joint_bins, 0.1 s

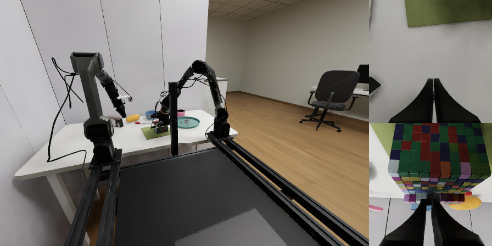R joints 65 112 -52 -84 40 -52, 288 -12 83, 71 8 -70, -12 99 -1, 6. L joints -3 101 -65 -16 60 90, 314 219 135, -1 -26 -97, -100 -5 2, 0. Camera -613 165 442, 85 -34 -39, -37 -93 0

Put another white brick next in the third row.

127 128 127 128 128 127 7 128 128 128 128 128 128 0
